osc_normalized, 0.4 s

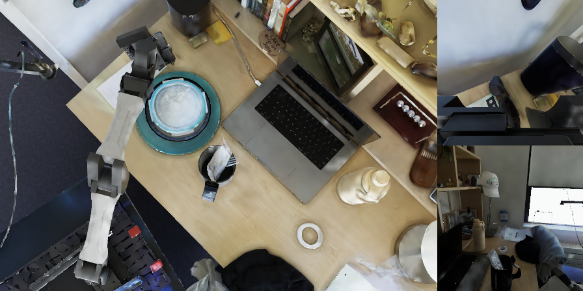R 533 433 45, 50 61 -61, 86 -38 33, 73. Camera 366 -99 1454, 10 13 -99, 80 -60 0

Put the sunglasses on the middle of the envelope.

[0.010, 0.012, -0.091, -0.002, -0.006, -0.005, -1.00]
